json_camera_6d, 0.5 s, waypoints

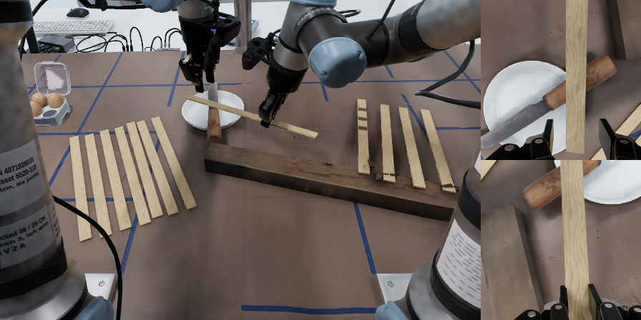R 66 -98 787, -20 59 78, 50 -63 60, 24. L -88 -191 819, 3 70 71, -49 63 -60, 45. Camera 601, -3 -70 -71
{"right": {"position": [0.066, -0.098, 0.787], "rotation": [-0.846, -0.506, 0.170, 0.495, -0.626, 0.602], "gripper": 0.024}, "left": {"position": [-0.088, -0.191, 0.819], "rotation": [0.871, 0.331, -0.363, -0.490, 0.633, -0.599], "gripper": 0.045}}

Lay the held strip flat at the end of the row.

{"right": {"position": [0.066, -0.100, 0.786], "rotation": [-0.846, -0.507, 0.168, 0.495, -0.628, 0.600], "gripper": 0.000}, "left": {"position": [-0.080, -0.154, 0.851], "rotation": [0.870, 0.323, -0.372, -0.491, 0.631, -0.601], "gripper": 0.046}}
